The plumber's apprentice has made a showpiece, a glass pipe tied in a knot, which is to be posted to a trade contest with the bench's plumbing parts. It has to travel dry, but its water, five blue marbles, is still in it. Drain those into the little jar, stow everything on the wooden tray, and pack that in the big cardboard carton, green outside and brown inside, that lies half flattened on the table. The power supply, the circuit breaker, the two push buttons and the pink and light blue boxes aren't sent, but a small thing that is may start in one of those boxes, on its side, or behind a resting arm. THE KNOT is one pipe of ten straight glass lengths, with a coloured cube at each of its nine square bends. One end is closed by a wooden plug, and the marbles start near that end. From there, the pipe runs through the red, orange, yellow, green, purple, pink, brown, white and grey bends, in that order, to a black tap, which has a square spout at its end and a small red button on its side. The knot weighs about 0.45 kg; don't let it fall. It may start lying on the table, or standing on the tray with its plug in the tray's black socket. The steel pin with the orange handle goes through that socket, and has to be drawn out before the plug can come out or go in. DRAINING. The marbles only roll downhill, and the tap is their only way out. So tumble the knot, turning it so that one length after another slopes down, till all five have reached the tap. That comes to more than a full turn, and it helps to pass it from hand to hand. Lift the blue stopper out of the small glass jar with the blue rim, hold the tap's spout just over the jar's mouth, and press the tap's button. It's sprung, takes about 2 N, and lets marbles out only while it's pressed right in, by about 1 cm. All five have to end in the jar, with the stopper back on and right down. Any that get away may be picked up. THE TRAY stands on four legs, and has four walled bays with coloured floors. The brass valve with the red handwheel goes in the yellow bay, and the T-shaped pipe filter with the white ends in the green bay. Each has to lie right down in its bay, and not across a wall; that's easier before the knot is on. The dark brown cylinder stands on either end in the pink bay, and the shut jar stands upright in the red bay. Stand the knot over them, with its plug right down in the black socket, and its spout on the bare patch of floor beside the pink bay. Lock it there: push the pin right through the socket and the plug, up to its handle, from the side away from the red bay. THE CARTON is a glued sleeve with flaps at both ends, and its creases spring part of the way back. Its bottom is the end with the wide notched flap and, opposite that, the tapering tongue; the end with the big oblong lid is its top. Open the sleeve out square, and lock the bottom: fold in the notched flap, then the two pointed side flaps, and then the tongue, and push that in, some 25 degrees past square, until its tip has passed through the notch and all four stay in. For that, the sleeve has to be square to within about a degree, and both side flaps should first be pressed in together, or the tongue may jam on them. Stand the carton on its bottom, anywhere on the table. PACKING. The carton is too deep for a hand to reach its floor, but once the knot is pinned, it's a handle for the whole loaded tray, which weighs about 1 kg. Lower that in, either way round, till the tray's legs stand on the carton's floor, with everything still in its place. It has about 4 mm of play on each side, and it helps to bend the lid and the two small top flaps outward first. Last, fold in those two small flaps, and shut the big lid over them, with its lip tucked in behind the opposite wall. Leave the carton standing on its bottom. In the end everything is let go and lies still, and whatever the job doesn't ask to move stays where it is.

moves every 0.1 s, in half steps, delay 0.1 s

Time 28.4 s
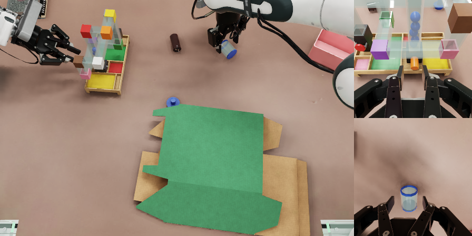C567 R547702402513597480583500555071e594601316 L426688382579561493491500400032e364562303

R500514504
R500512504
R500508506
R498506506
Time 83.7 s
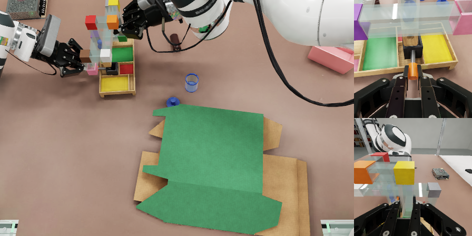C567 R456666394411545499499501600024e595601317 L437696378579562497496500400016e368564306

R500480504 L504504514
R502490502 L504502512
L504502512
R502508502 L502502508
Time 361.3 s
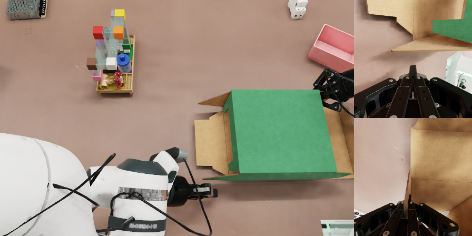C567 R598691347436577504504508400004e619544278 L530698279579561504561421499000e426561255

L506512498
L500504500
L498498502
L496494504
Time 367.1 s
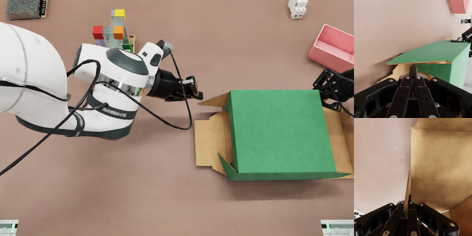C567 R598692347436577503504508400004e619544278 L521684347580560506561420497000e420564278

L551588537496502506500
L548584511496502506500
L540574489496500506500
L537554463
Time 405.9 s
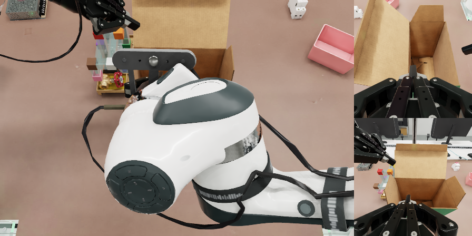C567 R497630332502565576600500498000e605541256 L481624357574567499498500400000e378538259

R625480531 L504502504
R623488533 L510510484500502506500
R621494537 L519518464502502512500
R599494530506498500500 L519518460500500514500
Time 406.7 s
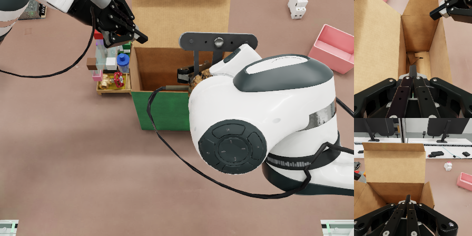C567 R520635340503567574600499497000e618538252 L486630349566575498497500400000e379538258

R540494521510498502500 L505518468
R536490517510498502500 L500520480
R534490517510500504500 L498522484
R532490515510500504500 L502522486
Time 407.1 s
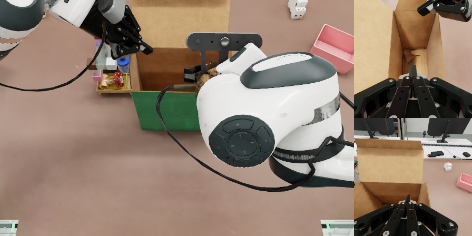C567 R522637342503567574600498498000e618538252 L487633346564577499498500400000e380538258

R530486513510502504500 L506516490
R526482511508502504500 L508516492
R522480508508500504500 L510518494
R522478508508500504500 L512520496
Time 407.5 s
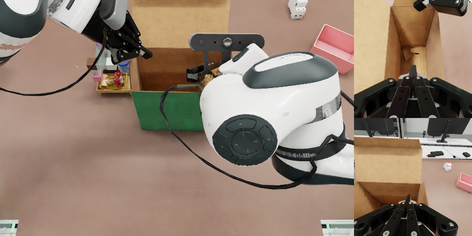C567 R523638343503567574600498498000e619538252 L487635345563578499498500400000e380538258

R522478508508500504500 L514524498
R522478508508500504500 L516522500
R520480504508502504500 L514518500
R516486500506502504500 L512512500
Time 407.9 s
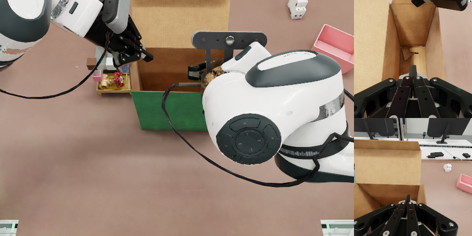C567 R525636345502565576600499498000e620537252 L487637345563578499499499400000e381538258

R508492496 L510506500
R502496496 L510504502
L510504502
R496502500 L508504502
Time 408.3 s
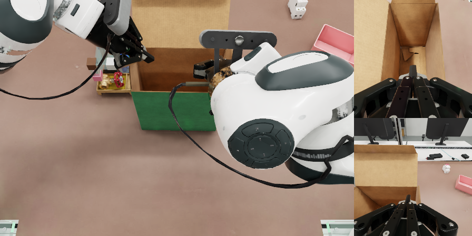C567 R527635344501564577600501498000e622537250 L488638344564577499499500400000e382539259

R496504502 L504504502
R496504504 L502502502
R496504504
R496504504 L500498504
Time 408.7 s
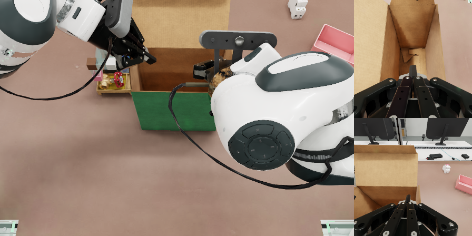C567 R527635344501564577600501498000e622537250 L489638344564577499498500400000e382539259

R496504502 L500498502
R496504502
R496504502
R496504502
R496502502
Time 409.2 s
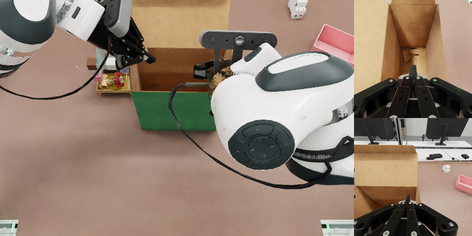C567 R527635344502564577600501498000e622537250 L488638345564577499498500400000e382539259

R496502502
R494498502
R496498502
R504498502 L492498502
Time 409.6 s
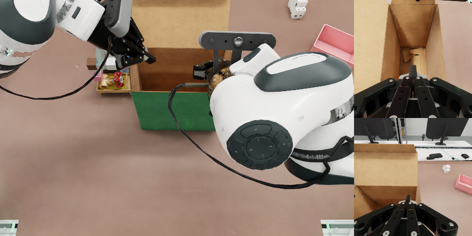C567 R526635344502564577600501498000e621537250 L488638345564577499498500400000e382539259

R516500500 L484498502
R530502501 L472498501
R542504499 L460500499
R552506497 L452500495
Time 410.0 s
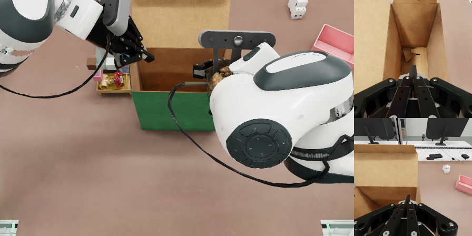C567 R527636345502564577600500497000e622537250 L487638346564577500499501400000e382539259

R560504493 L444500489
R564502489 L436500483
R570504488 L432500479
R568504485 L437498475
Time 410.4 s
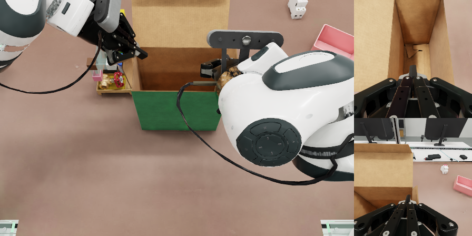C567 R532637346503563577600499497000e624537249 L482639348564577500499501400000e380538259

R562502485 L441496475
R548498487 L455496473
R538494489 L465496473
R524484483 L477482473
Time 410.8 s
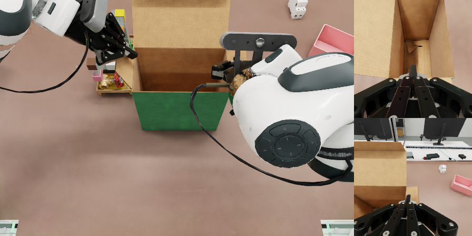C567 R537637345502564577600500497000e627536247 L477639348565576500500501400000e378538257

R513474476 L483468476
R501458466 L487446476
R491444454 L490430478
R487442450 L492426480
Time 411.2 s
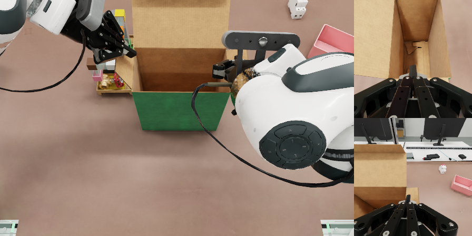C567 R535635344501563577600502497000e628536246 L478634347565576500498502400000e376537256

R487442452 L492428482
R499458464 L490452484496500506500
R509476474496498496500 L486474486496500506500
R514488482496498494500 L486490486496500508500
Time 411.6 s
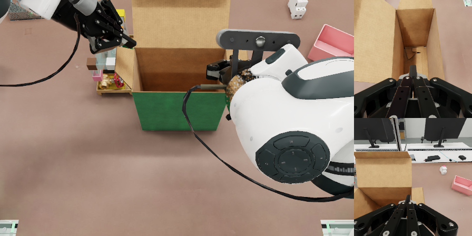C567 R532628340500562578600502498000e630536244 L479626347566575500497502400000e373537254

R518492484494500494500 L484498488496500508500
R518494484494500496500 L486500488496498508500
R516492484494500496500 L486498488496498506500
R514490486 L488496490
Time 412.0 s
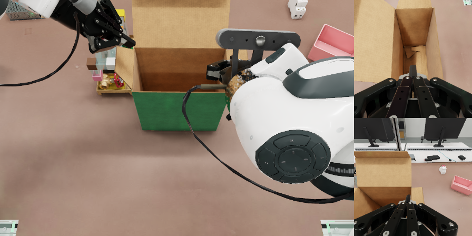C567 R532628339501563577600501497000e631536243 L478626346565576499498501400000e372537253

R512492488 L490494492
R510498492 L492496494
R508504496 L494498494
R506506498 L496502494
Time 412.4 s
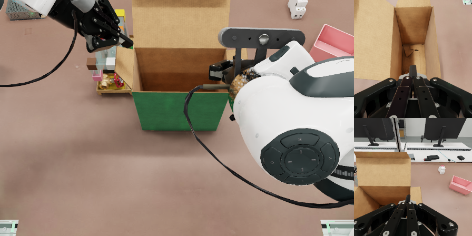C567 R534627338502564577600500498000e633536243 L477625346564577499498500400000e372537253

R502506500 L498506496
L498506496
R496500500 L498504498
R496500502
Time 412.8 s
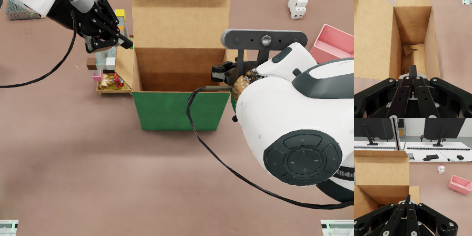C567 R534627338502564577600500497000e633536242 L477626345564577498498499400000e371537252

R496500502
R496500502
R496500502
R496500502
R496500502
R496500502
R496500502
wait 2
R492484486 L488486502502500496500
R487468472 L474472501502500492500
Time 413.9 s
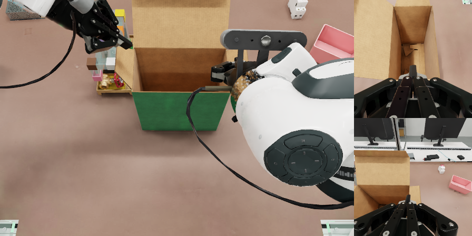C567 R534627337502564576600500498000e633537242 L477625345564577499498500400000e370537252

R483452456496502498500 L454466511500500492500
R487438444494504494500 L438462519500502490500
R499442448486510488500 L427482534500502494500
R511450458478512484500 L425502546498504500500
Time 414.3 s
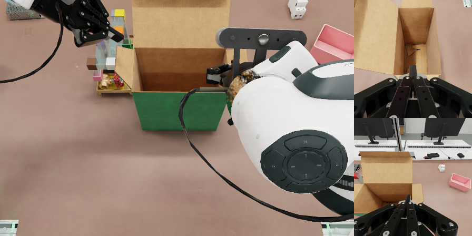C567 R531621331503568573600500496000e634537241 L470621348566575501500501400000e368536250

R513468474482510486500 L447512537
R516482490480510486500 L457530543498504506540
R520494496476512485500 L467542555500504510540
R522502498472514485500 L469554563500504514540
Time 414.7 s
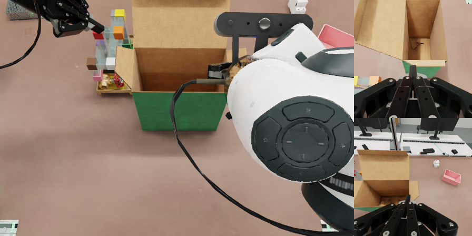C567 R534616327511575565599493491000e635537241 L461622353566576501501500400013e367537251

R518502502468514485500 L466564577500504516531
R514504504466512485500 L466566587500504518518
R512506504466512487500 L468562589500504516506
R512506504464510489500 L468564591498504518500
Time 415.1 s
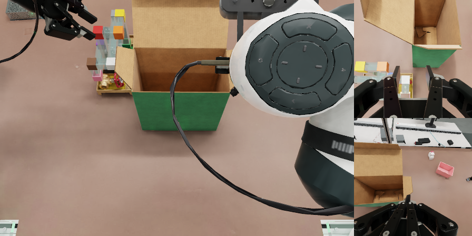C567 R538616327518584551598487487000e634536243 L454631361560580502503501400044e371537256

R514504502462510491500 L470568589498504518500
R514504502466508491500 L472564583498504516500
R516502502460508495500 L480572580500506514500
R520502500456508499500 L486578578500506514500
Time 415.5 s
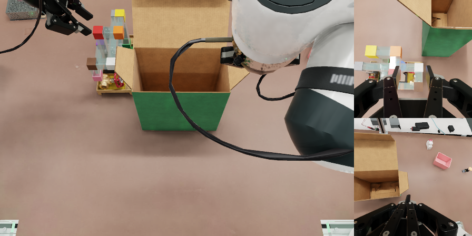C567 R541616327520592534598483486000e631536246 L449639371554584503504501400044e377539263

R524500503452508503500 L499576564498506512500
R526498505450506509500 L509574554498504510500
R528498507452506513500 L513552542500504506500
R528500507452504517500 L513532534
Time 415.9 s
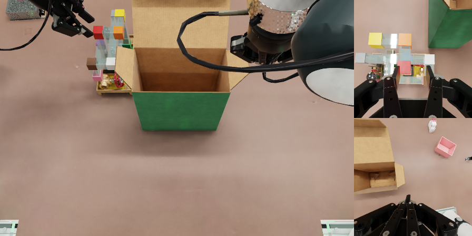C567 R544615327514598510598487488000e631536249 L448649375549587501503499400044e382541269

R530500505455502523500 L513516528
R528500505459502527500 L513506524
R530500503463502531500 L514506522
R532498499465502535500 L512508520
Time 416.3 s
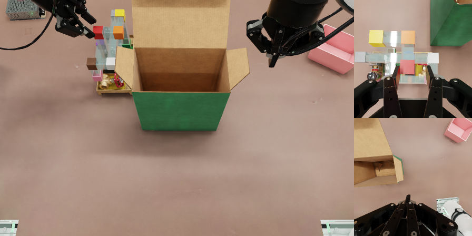C567 R548615328499599488599500488000e633537251 L448649377549587502502501400044e385543272

R534496493471500539500 L510510516
R538496487475500541500 L506508510
R538498483481500546500 L502504504
R536498481485502548500
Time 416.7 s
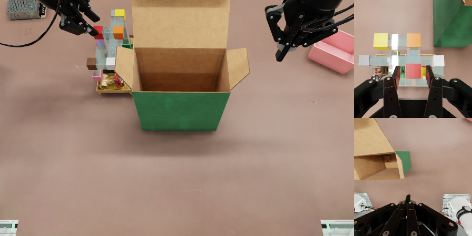C567 R552613330477594475597520488000e638537251 L450651380549587502502501400044e386544273

R534500483491502550500 L498494494
R532500481495504552500 L496494492
R530500481501504552500e573514442 L498494492
R530500481503506552500e573518438 L498494492
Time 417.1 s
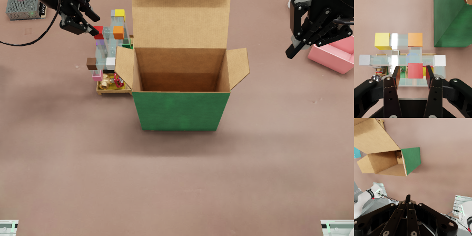C567 R556612331453584472588545486000e647538246 L449651380549587501502501400044e387544274

R530500481509508552500 L500494494
R528500483511508550500 L500494494
R528498481515510550500 L500494494
R526496479517510548500 L500494494
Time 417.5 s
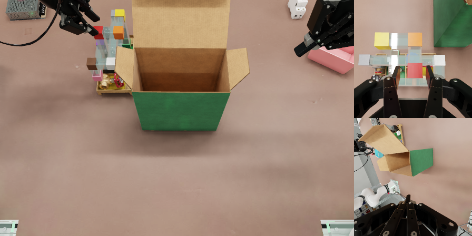C567 R560612332431569478573567486000e656541240 L450651380549587501502500400044e387544274

R526496479521512546500 L500496494
R525494477521512542500 L498498494
R519494476517510532500 L498502494
R517494476517510530500 L496504494
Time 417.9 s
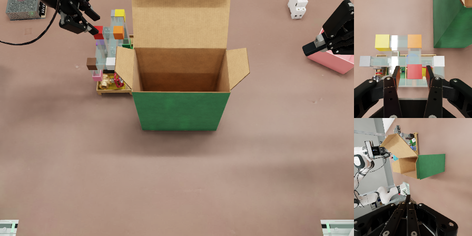C567 R563611332417555489556583490000e666546233 L450650380549587501501501400044e386544274

R514492480521510532500 L496504494
R512494484517508524500 L496504496
R514496482516508522500
R512492484514508520500
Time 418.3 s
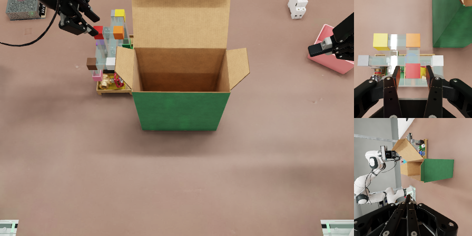C567 R565611331410544497544590496000e673551228 L449651379549587501501500400044e386544273

R508492486510506516500
R506494486506504510500
R502494486502502506500e504510478
R500494488
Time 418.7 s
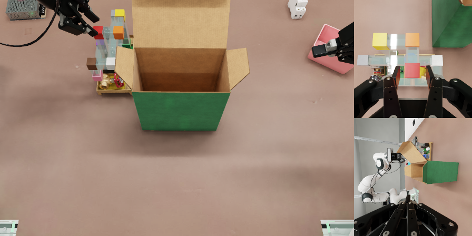C567 R566610331408538500538592499000e677554226 L449651379549587501501500400044e386544273

R500498490
R502500490
R502500490
R500498490
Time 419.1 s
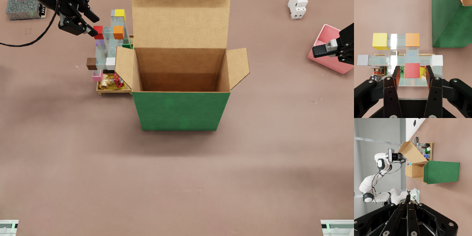C567 R566610331407538501538593499000e677554225 L449651379549587501501500400044e386544273

R500496492
R500496494
R500496496
hold
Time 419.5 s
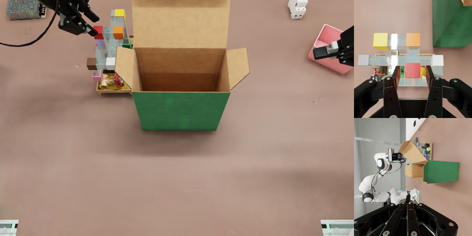C567 R566610330407538501538593499000e676554224 L449651379549587501502500400044e386544273

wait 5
L506510500
L510518500
L516528500
L520534502500502500500
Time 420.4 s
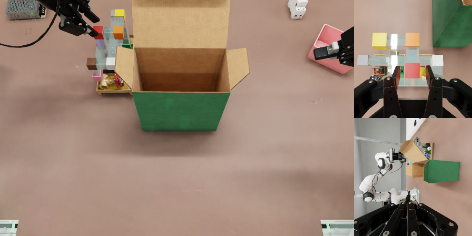C567 R566610329407537501537593499000e676554224 L450652378549587501502500400044e386544273

L522532506
L520534508
L520530510
L520528512
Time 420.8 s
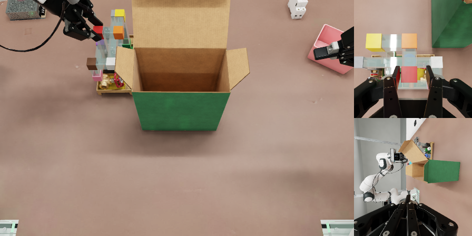C567 R566610329407537501537593499000e676554224 L451655378549587501501500400044e388544274

L518524512
L520524512
L520524512
L518522512
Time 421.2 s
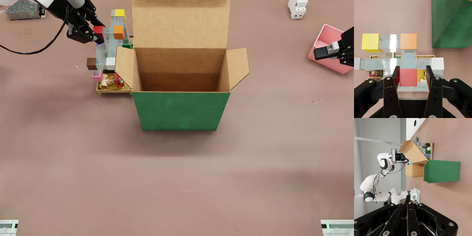C567 R566610329407537501537593499000e676554224 L453657377549587501501500400044e389545275

L516518514
L514514514
L512510514
L512508514
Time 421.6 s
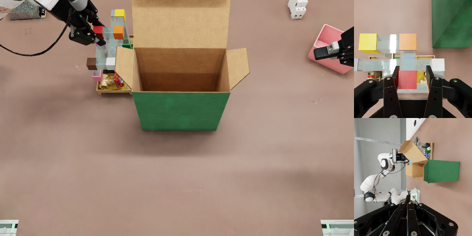C567 R566610329407537501537593499000e676554224 L453658377548587501501500400044e390546275

L512508514500500498460
L512508514500500498460
L510506514500500498460
L506504510498502500472
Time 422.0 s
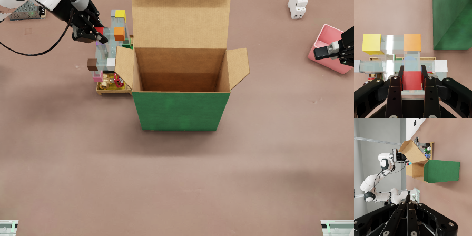C567 R566610329407537501537593499000e676554224 L454659378549587501501501400026e390546276

L500504506498502500474
L498504504498502500474
L498504502500502500474
L498504502
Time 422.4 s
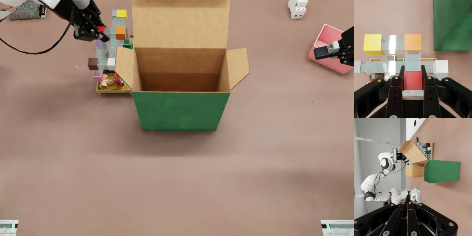C567 R566610329407537501537593499000e676554224 L455659379550587500501500400026e391546277

L498504502
L498504502
L498504502
L498504502
L498504502
L498504502
L498504502
L498504502
L498504502
L498504502
L498504502
L498504502
L498504502
L498504502
L498504502
L498504502
L498500502
L498496502
L498488502
L498480502
L496464502
L494450502
L490436502
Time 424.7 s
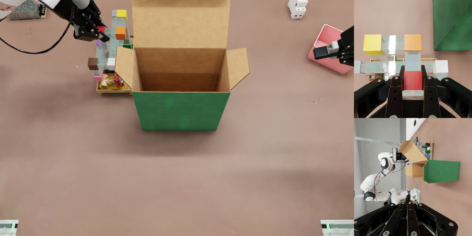C567 R566610329407537501537593499000e676554224 L455659379550587500501500400026e391547277

L488422502
L488416500
L488410498
L490414496
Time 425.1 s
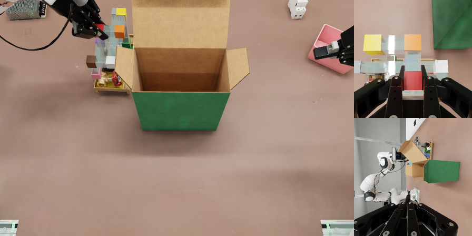C567 R566610329407537501537593499000e676554224 L454657380549587499498500400026e390547277

L492420492
L492424490500494498490
L494426488500494498490
L494426488500494498490
